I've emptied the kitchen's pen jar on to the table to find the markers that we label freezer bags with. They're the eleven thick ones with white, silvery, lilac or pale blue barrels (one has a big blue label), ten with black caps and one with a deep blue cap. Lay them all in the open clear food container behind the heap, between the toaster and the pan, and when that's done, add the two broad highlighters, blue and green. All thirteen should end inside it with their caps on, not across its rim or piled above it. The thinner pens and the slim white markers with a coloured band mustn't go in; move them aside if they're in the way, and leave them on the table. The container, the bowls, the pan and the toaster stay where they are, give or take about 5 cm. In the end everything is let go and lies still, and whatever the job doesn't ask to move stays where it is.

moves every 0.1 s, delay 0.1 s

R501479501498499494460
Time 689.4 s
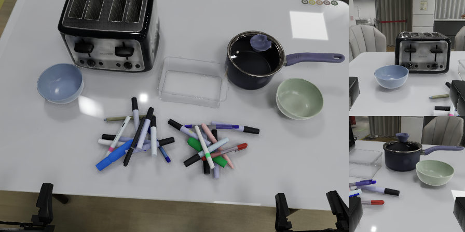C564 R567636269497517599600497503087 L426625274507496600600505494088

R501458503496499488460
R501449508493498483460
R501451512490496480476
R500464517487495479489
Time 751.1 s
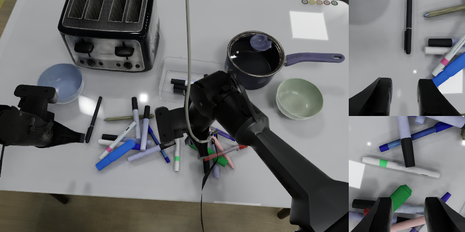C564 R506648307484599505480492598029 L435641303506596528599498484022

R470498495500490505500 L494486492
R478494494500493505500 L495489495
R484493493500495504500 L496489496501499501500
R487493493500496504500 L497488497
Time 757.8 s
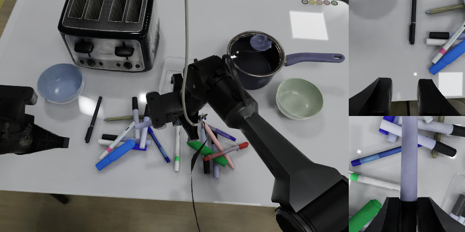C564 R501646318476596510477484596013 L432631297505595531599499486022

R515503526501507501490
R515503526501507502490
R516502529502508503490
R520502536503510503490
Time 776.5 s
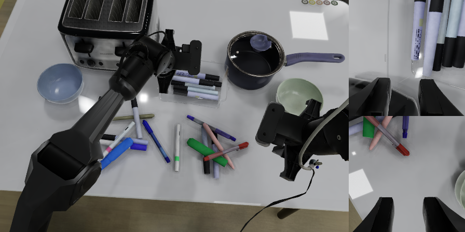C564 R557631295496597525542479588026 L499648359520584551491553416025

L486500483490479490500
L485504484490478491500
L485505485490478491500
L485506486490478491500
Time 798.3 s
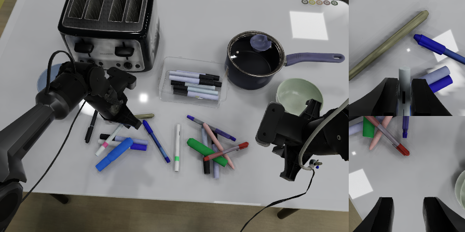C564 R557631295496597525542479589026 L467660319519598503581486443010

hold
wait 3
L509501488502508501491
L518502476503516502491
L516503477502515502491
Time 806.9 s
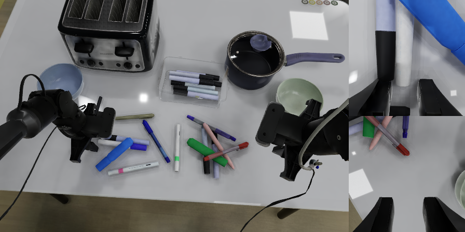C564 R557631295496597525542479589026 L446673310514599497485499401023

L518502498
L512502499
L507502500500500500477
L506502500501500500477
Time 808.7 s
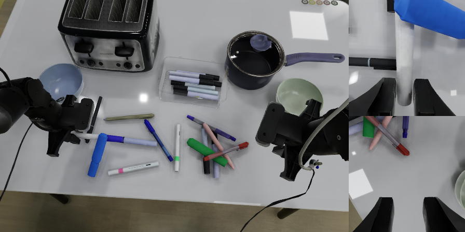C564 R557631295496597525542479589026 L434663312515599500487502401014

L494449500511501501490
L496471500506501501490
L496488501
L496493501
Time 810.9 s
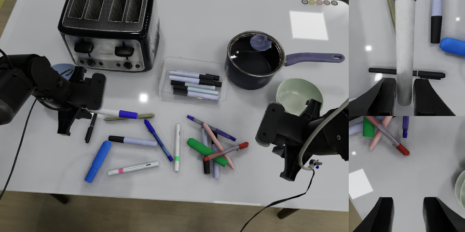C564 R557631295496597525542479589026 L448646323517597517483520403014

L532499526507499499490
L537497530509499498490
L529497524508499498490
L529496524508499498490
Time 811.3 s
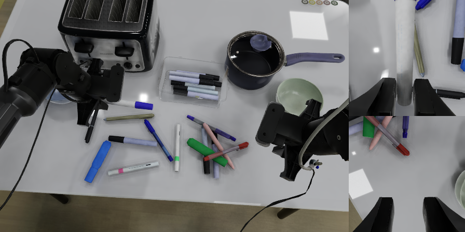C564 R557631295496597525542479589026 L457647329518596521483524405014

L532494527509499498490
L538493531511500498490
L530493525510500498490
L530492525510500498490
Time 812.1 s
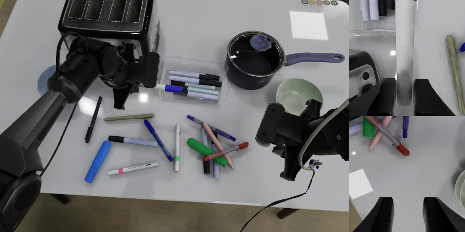C564 R557631295496597525542479589026 L476647342519593532482536408014

L534484528511500496490
L539481532512500496490
L531482523510500497490
L531485522510499497490
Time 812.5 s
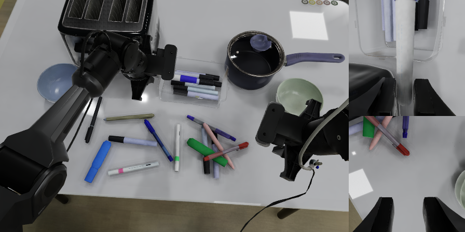C564 R557631295496597525542479589026 L486647350521590538482542411014

L533485525511499496490
L536484528512499496490
L529483521511500496490
L520490514509500497490
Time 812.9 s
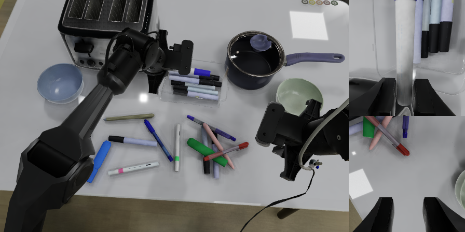C564 R557631295496597525542479589026 L495649357522588542482546413014

L514493511508500497490
L511493512508499496490
L511490513509499496490
L512486512510499496490
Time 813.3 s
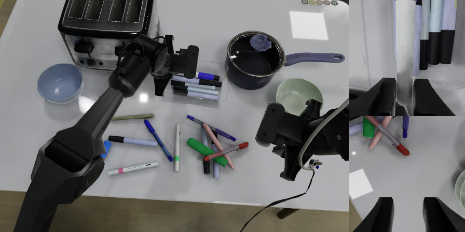C564 R557631295496597525542479589026 L498656358521589542481545413014

L512484511510500496490
L511484510510500496490
L511484510509500496490
L510484510509500496490
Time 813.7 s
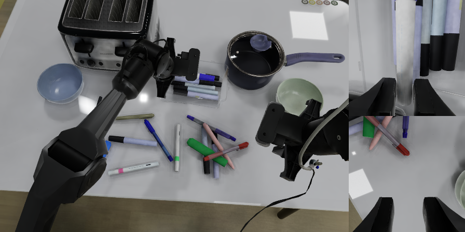C564 R557631295496597525542479589026 L499659359521588543481546413014

L510482510509500496490
L510478510509500495514
L510477509509500496512
L509476509509500496508
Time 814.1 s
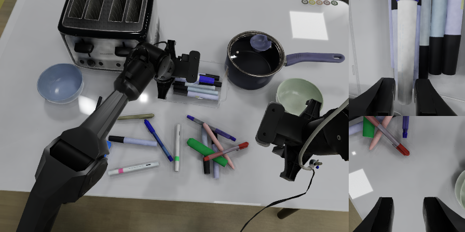C564 R557631295496597525542479589026 L499661359521588543481547413021

L509475508509500496500
L509474508509500496500
L509475508508500496500
L507476507507500496500
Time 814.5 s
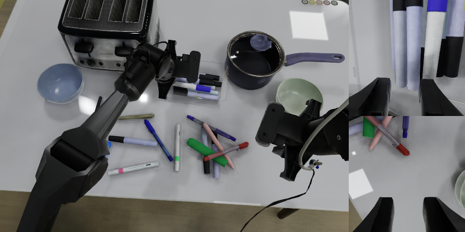C564 R557631295496597525542479589026 L500661360521587544482548414025

L505479505506500497500
L503485504504500498500
L501492502
hold
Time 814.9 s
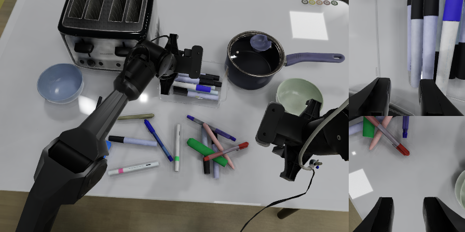C564 R557631295496597525542479589026 L502656362524584549483553417025

hold
hold
L492485487497500500500
L485470474495499501500
L478474465492499501500
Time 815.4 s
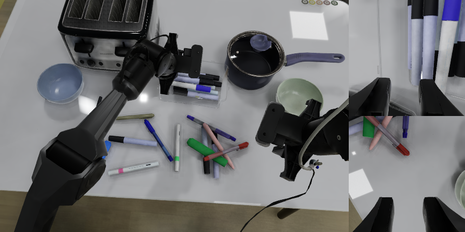C564 R557631295496597525542479589026 L501653360523584548483552417025

L476484462489499501500
L475498461487499501500
L473509461485499501500
L472513461484499502500
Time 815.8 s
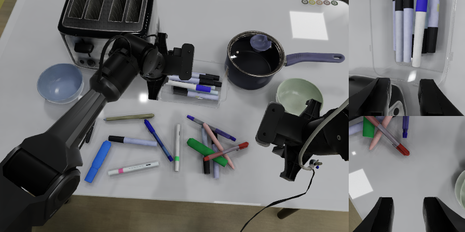C564 R557631295496597525542479589026 L494644348522588541484545412025

L472513460483499502500
L473516459482499502500
L473519458482500502500
L474522458482500502500
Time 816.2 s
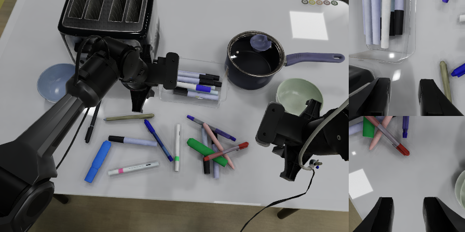C564 R557631295496597525542479589026 L485644337520593530485533407025

L474525458482500502500
L474527457483499502500
L475529457483499501500
L483525468486500501500
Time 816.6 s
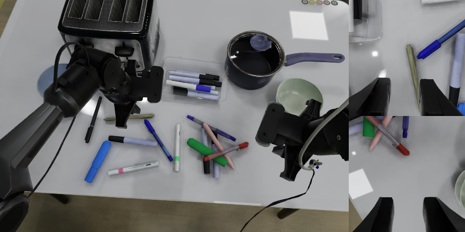C564 R557631295496597525542479589026 L476646325518597519485521403025

L486526472486500501500
L488527474486500501500
L488529473486500502500
L489528474486500502500
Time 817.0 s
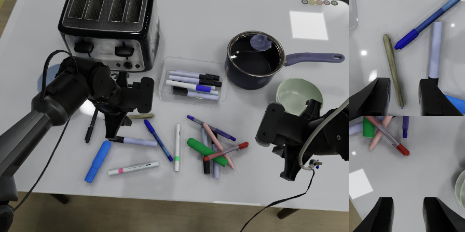C564 R557631295496597525542479589026 L471649319517598512486515402025

L490525476487500501500
L493522480488500501500
L495523483489500501500
L497525485489500501500
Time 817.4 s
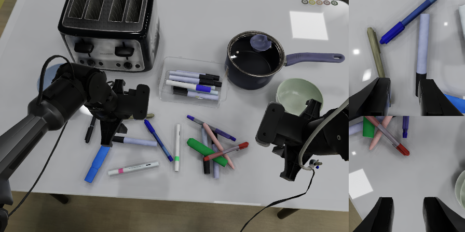C564 R557631295496597525542479589026 L468652315515598508486510402025

L497526485489500501500
L497527485489500501500
L498529485488500501500
L498528485488500501500
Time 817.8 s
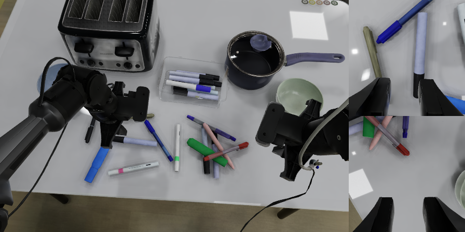C564 R557631295496597525542479589026 L468653314515599507486510401025

L498526485489500501500
L498525486489500501500
L498524486489500501500
L498524486489500501500
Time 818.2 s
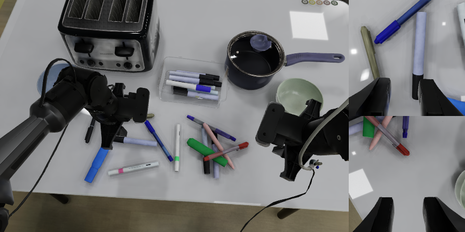C564 R557631295496597525542479589026 L468654314515599507486509401025

L498523486489500501500
L497519488491500501500
L497512491493501501500
L498505494496501501500
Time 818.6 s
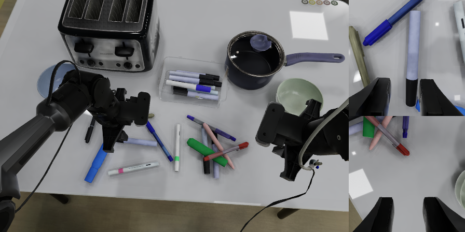C564 R557631295496597525542479589026 L468659312515599501486503401025

L499502496
hold
hold
hold
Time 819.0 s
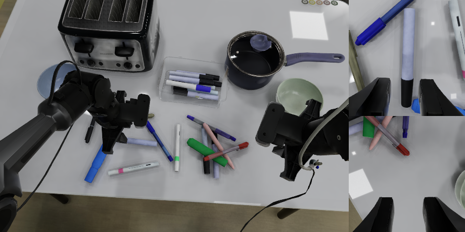C564 R557631295496597525542479589026 L467660311514599499486500401025

L503514498
L505529498500499500500
L505531498
L507528501
L508524502
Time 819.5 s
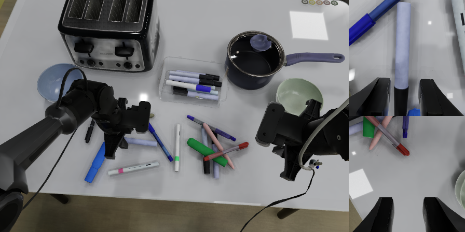C564 R557631295496597525542479589026 L467668310513599496487498401025

L507518502
L505513502
L504507502
L504504502
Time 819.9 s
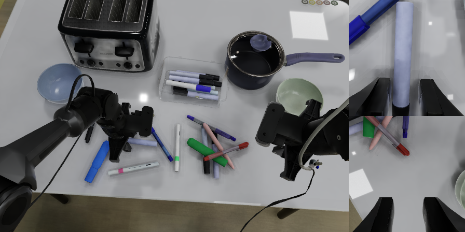C564 R557631295496597525542479589026 L468673310513599497488498401025

L504502501501501500475
L504501501501501500475
L503501502501501500487
L503502502501501500487
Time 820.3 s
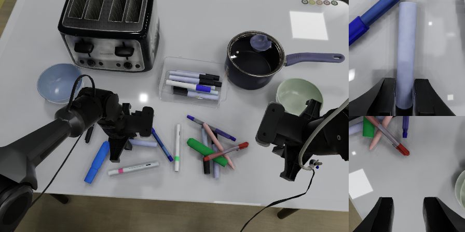C564 R557631295496597525542479589026 L468674310513599497487498401014

L503501501501501500487
L501487501
L498473501502500499490
L497456501505500498490
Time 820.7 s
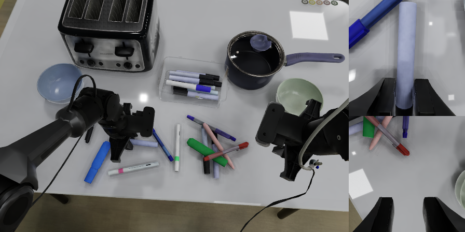C564 R557631295496597525542479589026 L469673310514599497487499401014

L496442501508499497490
L496435501509499496490
L496434501509499496490
L495454501506499498490
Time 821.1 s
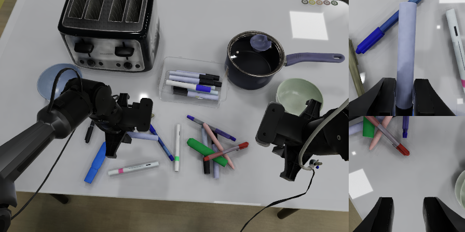C564 R557631295496597525542479589026 L470657310518598504485507401014

L494473501504498499490
L494488501
L494492503
L494492503
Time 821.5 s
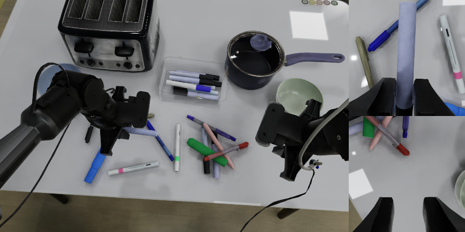C564 R557631295496597525542479589026 L470650309519598506484509402014

L494492503
L495493502
L497496501
L499497501
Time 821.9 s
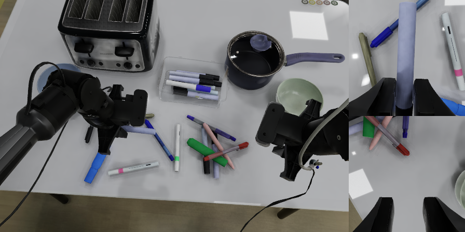C564 R557631295496597525542479589026 L469649310519598508486510401014

hold
hold
hold
hold
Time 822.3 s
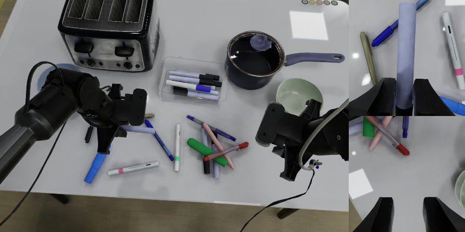C564 R557631295496597525542479589026 L469648310519598508487511401014

L509497512503500500490
L519493523506500499490
L525492531508500499490
L522498523505501500490
L524500524506501500490
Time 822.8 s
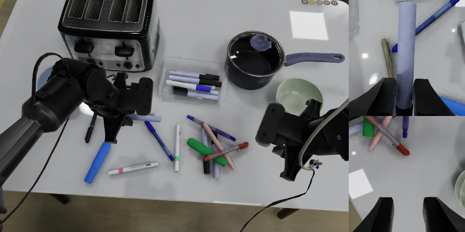C564 R557631295496597525542479589026 L474645317520597515488517402014

L526499528509500499490
L530497533511500499490
L524497527510500499490
L525495528511501498490
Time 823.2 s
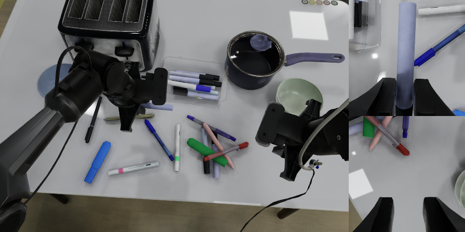C564 R557631295496597525542479589026 L481645325520596522488524404014

L528494532513501498490
L532492537516501498490
L526493529514500498490
L526491530514500498490
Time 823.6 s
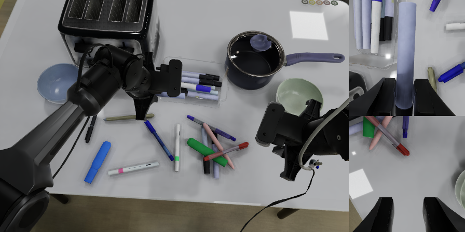C564 R557631295496597525542479589026 L489645334521593531487534407014

L529487534515500498490
L533484539517500497490
L526485530515501497490
L526488530515501497490
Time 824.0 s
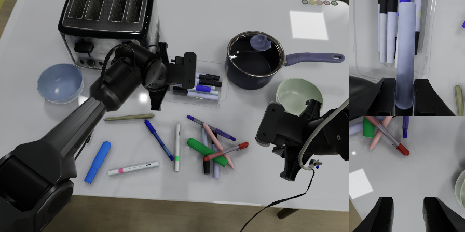C564 R557631295496597525542479589026 L496645343521589541488544411014

L528489535516501497490
L531488538517501497490
L526486530515501497490
L519491523512501497490
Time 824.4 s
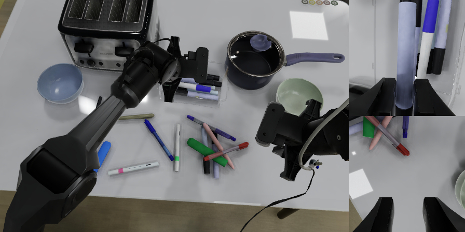C564 R557631295496597525542479589026 L504648352521585549488552415014

L514494518510501497490
L512495517510501497490
L512492516510501497490
L512487515510502497490
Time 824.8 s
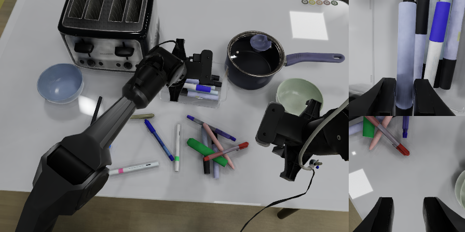C564 R557631295496597525542479589026 L506655356521584550489553416014

L512483514510502496490
L512481513510502496490
L511481512510502496490
L511481512510502497490
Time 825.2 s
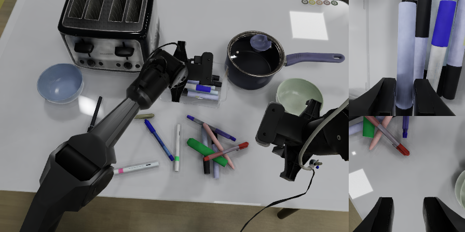C564 R557631295496597525542479589026 L507658358521583551489554417014

L511481513510502497490
L510479511510502497490
L509476509510502497514
L509474508510502496513
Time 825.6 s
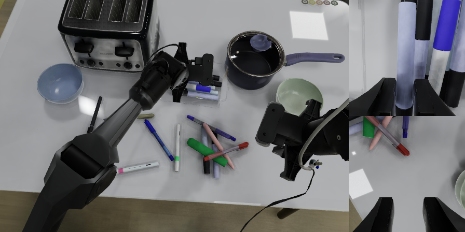C564 R557631295496597525542479589026 L508661359521583552488555417015

L509473508509502496509
L509472507509501496500
L509471507509501496500
L508474506508501497500
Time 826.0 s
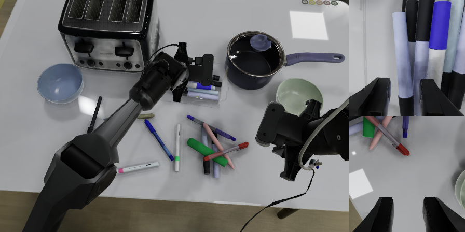C564 R557631295496597525542479589026 L508660360522582553489556418026

L505480504506501498500
L503488502503501499500
L501495501
hold
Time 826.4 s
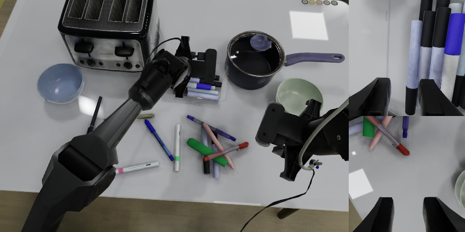C564 R557631295496597525542479589026 L510655361524578558489561422026

hold
hold
R499505503499497500500 L493490492499499500500
R497510506498493499500 L486479484498498500500
R495514508497489498500 L481471479497497499500
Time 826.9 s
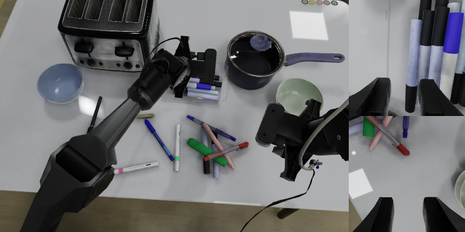C564 R557631295496597524540480589026 L509653360524579557489561421026

R496512508497492499500 L485478485498498499500
R496511508498492500500 L480485484497497498500
R495510509498491500500 L474492480495495499500
R494511510498489500500 L467494476493494499500
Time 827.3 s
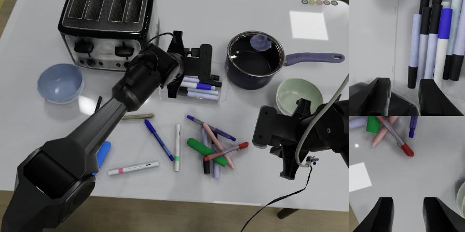C564 R556635296496598520531483594026 L504643353523579557490560421026

R496508509498492500500 L474496482494494498500
R496507508498492501500 L474496482494494498500
R496507508498491501500 L472497479493493498500
R496508508498489500500 L468497475491492498500
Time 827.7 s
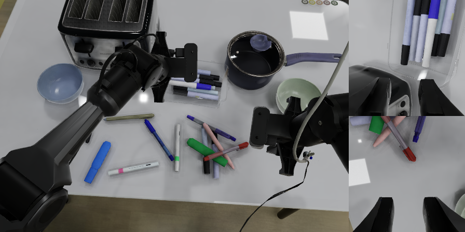C564 R555638298494599516520485597026 L495637347521581555495557418026

R497506507498492500500 L475501481492493498500
R497506507498492501500 L474504479491493499500
R496507507498491501500 L471506476490493499500
R496508507497490501500 L466507471488492499500
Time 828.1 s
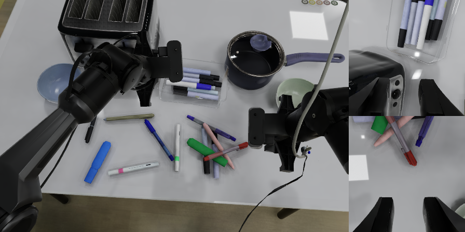C564 R554641300493599513510488599026 L487631341520582554502555416026

R497506505498493501500 L473509478490493499500
R498506505498492501500 L473513477489492500500
R497506505497491501500 L471517475488492500500
R497507506497490502500 L465519470487491500500
